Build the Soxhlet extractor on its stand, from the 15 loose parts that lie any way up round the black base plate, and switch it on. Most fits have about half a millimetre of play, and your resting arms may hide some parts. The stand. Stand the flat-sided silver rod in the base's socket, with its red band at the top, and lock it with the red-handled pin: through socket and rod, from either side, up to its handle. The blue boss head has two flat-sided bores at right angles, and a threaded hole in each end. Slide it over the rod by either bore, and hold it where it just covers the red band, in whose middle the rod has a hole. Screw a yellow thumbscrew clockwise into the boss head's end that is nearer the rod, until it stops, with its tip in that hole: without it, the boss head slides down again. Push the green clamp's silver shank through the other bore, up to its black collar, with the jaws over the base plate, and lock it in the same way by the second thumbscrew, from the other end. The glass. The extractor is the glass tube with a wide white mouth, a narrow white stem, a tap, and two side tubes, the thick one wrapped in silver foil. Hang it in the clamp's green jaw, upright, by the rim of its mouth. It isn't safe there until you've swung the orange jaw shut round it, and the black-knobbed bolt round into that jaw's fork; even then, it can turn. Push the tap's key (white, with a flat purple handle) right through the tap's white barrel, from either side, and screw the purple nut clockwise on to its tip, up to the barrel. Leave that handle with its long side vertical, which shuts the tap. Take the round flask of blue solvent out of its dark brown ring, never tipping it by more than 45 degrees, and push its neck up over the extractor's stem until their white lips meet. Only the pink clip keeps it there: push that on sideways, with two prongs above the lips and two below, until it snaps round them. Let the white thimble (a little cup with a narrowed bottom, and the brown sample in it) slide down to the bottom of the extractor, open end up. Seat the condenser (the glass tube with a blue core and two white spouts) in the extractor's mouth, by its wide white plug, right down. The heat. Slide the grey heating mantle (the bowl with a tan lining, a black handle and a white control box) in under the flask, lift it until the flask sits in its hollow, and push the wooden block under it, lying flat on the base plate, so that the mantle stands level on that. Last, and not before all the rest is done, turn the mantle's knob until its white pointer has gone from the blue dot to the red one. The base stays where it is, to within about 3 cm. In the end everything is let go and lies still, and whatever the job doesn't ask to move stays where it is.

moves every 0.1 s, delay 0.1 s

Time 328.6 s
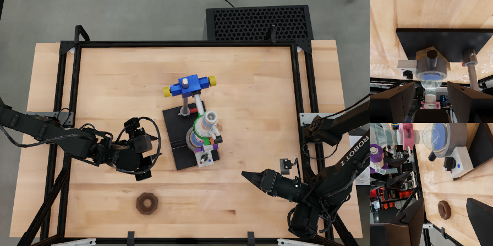C578 R543696254416543532541590487040 L478702275570570518474501597042

hold
hold
hold
hold
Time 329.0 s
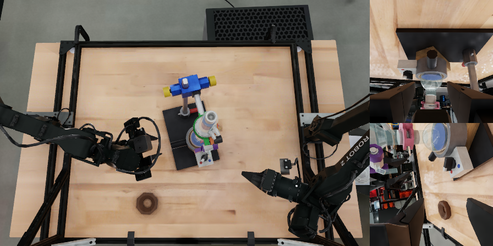C578 R543696254416543532541590487040 L478702275570570518474501597042

hold
hold
hold
hold
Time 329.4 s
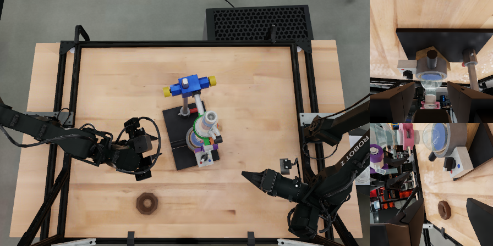C578 R543696255416543532541590487040 L478702275570570518474501597042

hold
hold
